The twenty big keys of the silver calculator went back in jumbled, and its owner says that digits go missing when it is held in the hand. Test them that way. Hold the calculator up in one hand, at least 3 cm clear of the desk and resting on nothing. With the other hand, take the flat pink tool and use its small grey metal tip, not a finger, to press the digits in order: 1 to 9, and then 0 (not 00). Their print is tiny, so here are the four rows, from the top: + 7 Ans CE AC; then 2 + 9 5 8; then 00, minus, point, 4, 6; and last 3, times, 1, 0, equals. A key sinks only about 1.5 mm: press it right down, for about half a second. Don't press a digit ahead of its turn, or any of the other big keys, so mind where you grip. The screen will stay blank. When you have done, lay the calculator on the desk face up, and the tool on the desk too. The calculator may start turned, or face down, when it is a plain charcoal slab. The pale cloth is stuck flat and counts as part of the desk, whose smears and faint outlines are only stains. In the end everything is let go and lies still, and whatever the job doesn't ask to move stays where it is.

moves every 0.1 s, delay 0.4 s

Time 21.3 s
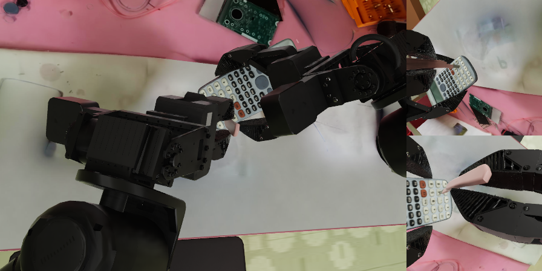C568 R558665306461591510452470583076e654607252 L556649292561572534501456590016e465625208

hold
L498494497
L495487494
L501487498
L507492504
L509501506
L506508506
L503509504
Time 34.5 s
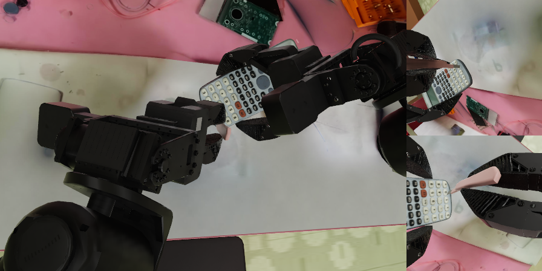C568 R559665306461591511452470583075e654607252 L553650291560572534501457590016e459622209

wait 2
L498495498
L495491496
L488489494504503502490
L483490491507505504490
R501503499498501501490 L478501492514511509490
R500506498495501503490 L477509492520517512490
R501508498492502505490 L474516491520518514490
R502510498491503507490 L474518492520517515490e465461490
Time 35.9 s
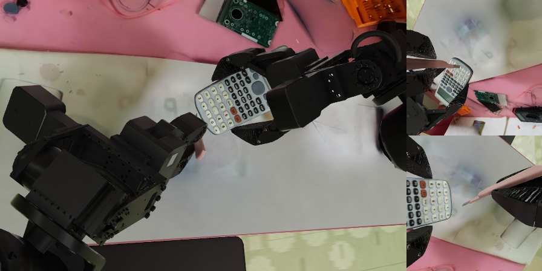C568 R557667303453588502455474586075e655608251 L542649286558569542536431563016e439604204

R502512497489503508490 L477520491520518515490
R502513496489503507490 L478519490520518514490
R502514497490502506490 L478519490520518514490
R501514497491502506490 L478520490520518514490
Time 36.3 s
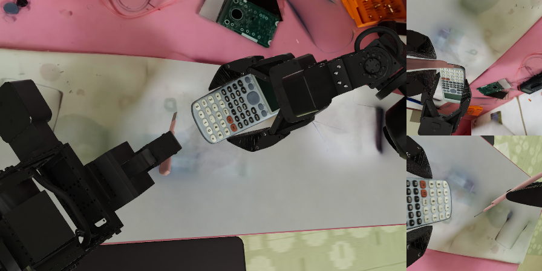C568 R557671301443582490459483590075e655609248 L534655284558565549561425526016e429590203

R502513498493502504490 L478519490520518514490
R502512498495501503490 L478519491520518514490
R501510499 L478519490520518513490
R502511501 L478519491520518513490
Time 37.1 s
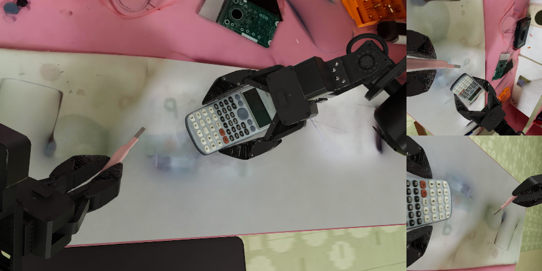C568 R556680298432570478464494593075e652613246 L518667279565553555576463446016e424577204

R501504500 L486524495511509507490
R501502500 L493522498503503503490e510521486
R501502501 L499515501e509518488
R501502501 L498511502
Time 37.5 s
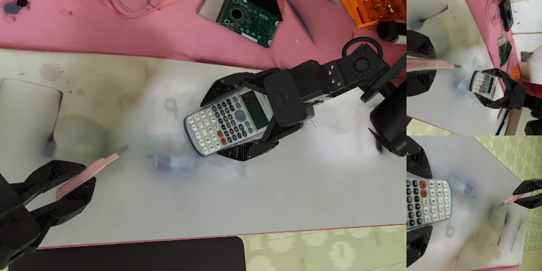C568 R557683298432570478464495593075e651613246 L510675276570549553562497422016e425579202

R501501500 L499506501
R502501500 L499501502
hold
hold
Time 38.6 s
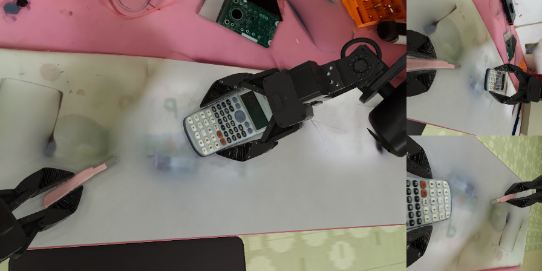C568 R557683298432570478464495593075e651613246 L508682276570549552560500420016e428586198

R500493500 L500492500
R500486500 L501486500
R505477502 L494479494
R510472504 L488474489
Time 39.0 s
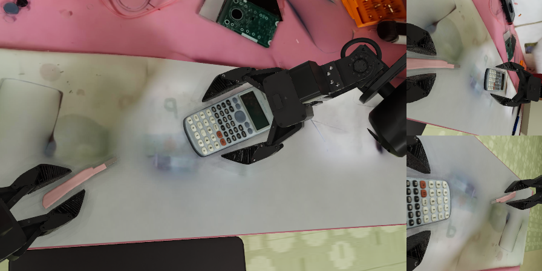C568 R557683298432570478464495593090e651613246 L508682276570549553560500420030e428585198

R512476506 L487478487
R511480506 L489484487
R506489503 L494493491
R501495502 L498500494
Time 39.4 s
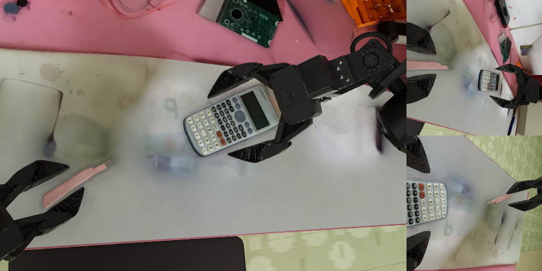C568 R559676298433570477464495593090e654611246 L506674275569548554561501421031e425578201

L501501497
hold
hold
hold
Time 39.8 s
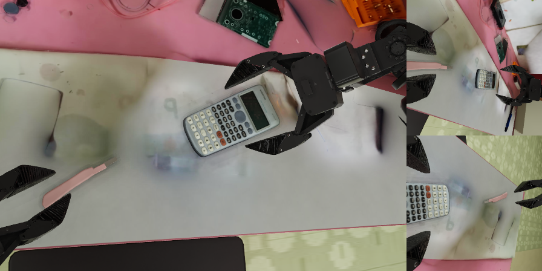C568 R562671300433570478464495593090e657609246 L503670272570548553560501420031e422569206

hold
hold
hold
hold
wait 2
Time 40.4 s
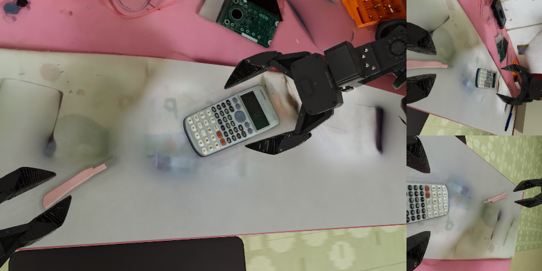C568 R562671300432570478464495593090e657609246 L503670272570549553560501420031e422569206

hold
hold
hold
hold
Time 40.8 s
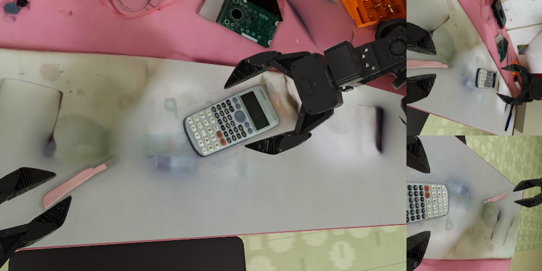C568 R562671300432570478464495593090e657609246 L503670272570549553560501420031e422569206

hold
hold
hold
hold
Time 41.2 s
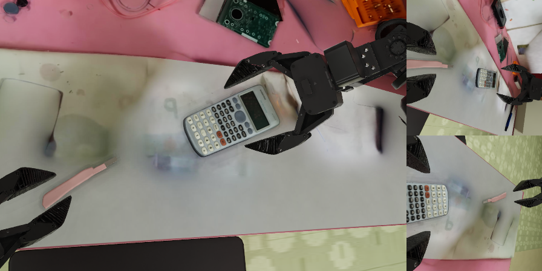C568 R562671300432570478464495593090e657609246 L503670272570549553560501420031e422569206

done
